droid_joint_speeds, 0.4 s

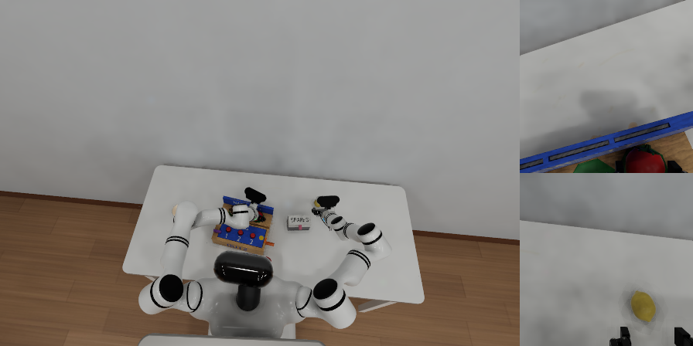R joints 52 73 -5 66 2 -11 -59, 486 -325 59, 59 6 -81, 10 -100 0, 52. L joints -78 -103 156 67 123 50 -238, 425 -12 93, 36 -19 -91, -46 -89 1, 52. Camera -112 -28 1396, 51 1 -86, 4 -100 1

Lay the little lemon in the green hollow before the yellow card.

[0.10, 0.08, -0.11, -0.05, 0.16, -0.08, 0.05, 0.16, -0.02, 0.08, -0.03, 0.14, -0.01, 0.08, -0.05, 0.16]
